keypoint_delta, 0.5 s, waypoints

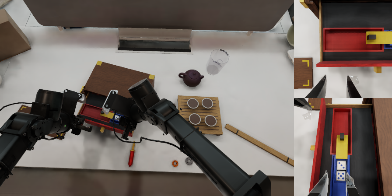R -89 631 236, -62 76 19, 29 0 96, 26. L -242 632 216, 12 92 37, 95 0 -31, 26. Camera 750, 0 90 44, 100 0 0

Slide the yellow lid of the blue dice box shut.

R616469459546534467557534504 L531493514491501502499500498
